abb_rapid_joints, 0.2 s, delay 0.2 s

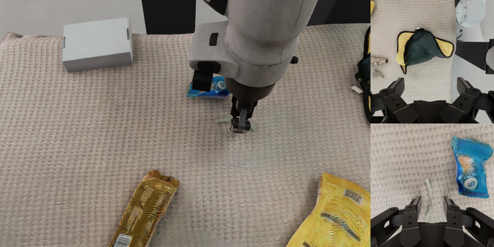R joints 6 19 9 -141 -8 159 78, 459 -112 29, 0 0 -100, -98 18 0, 36. L joints 0 -41 -1 -153 -1 113 45, 331 241 309, 1 0 -100, -100 0 -1, 85. Camera 740 -206 549, -45 0 -89, 0 100 0
T_ROB_R: MoveAbsJ [5.6,18.8,9.4,-140.7,-8.1,159.0,77.8], vmax, fine, tool0;
T_ROB_R: g_MoveTo 36.0;
T_ROB_L: MoveAbsJ [-0.2,-40.9,-1.0,-153.3,-1.0,112.7,44.6], vmax, fine, tool0;
T_ROB_L: g_MoveTo 84.9;

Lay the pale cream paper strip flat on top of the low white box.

T_ROB_R: MoveAbsJ [5.8,19.8,9.1,-140.3,-8.4,159.6,78.1], vmax, fine, tool0;
T_ROB_R: g_MoveTo 32.2;
